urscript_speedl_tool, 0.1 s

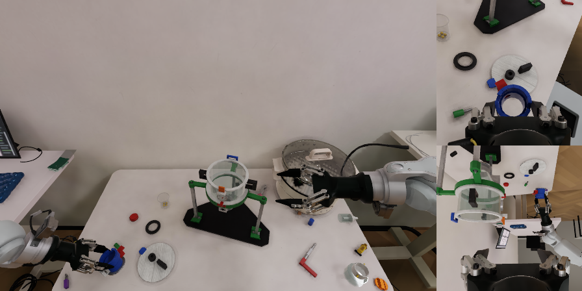R 148 416 328, -93 28 24, -25 -1 -97, 85. L -365 721 275, 59 79 15, 49 -21 -84, 59. Camera 833, -1 65 76, 100 1 0

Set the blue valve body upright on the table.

speedl(in_tool([0.058, 0.046, 0.062, 0.02, -0.46, 0.03]), a=5) # right
rq_move(10) # right
speedl(in_tool([0.121, 0.079, 0.020, -0.45, 0.26, -0.38]), a=5) # left
rq_move(203) # left
